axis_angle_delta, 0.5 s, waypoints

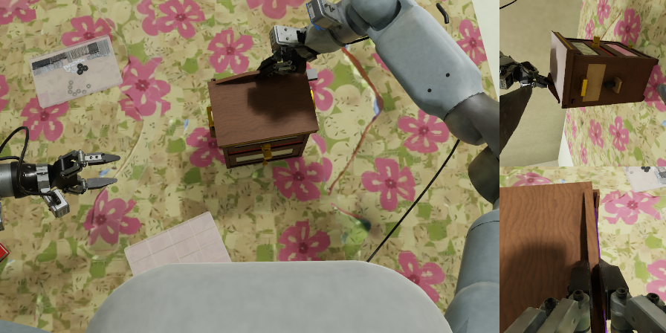R 545 -21 276, -11 70 -71, 99 15 0, 8. L 335 263 294, 18 -93 -33, -20 30 -93, 101. Camera 97 6 1200, 26 0 -97, -2 -100 0

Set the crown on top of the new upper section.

right position: 0.9 0.1 0.0; rotation: -0.49 -0.70 -0.52 0.2; gripper: 0.0
left position: 0.0 0.0 0.0; rotation: 0.07 1.00 0.02 0.1; gripper: 10.1
